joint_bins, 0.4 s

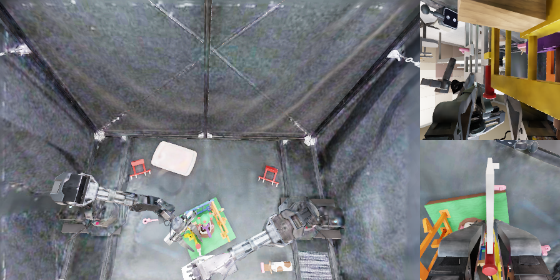R joints 27 34 -40 -6 97 -82, -202 0 182, 8 3 -100, -30 95 0, 8. L joints 0 0 40 -110 40 130, -142 23 198, -64 -71 -30, 75 -66 -2, 40. Camera -197 -1 1249, 44 -2 -90, 2 -100 3

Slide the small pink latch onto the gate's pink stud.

128 128 128 128 128 128 0 151 97 143 173 144 99 157
